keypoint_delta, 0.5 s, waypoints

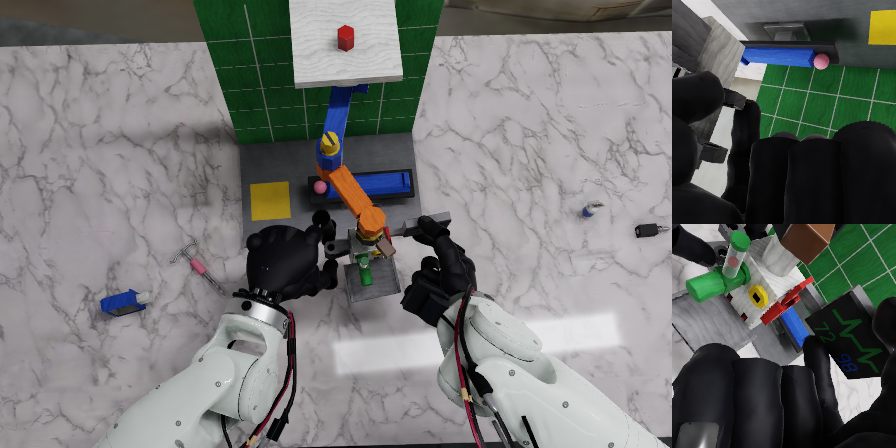R 111 897 260, -37 -3 93, -2 -100 -4, 41, tips -24 -127 201, -10 -176 195, -30 -137 94, -13 -136 82, 2 -128 80. L -5 964 253, 74 65 16, -18 -4 98, 16, tips -27 154 183, -18 167 177, -29 139 86, -18 136 76, 1 130 70. Camera 1124, 0 96 29, 100 0 0

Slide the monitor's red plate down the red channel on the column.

R500507500500459499501541502t500500500i500500500 L500500500503500484498499515t499500500i500500500
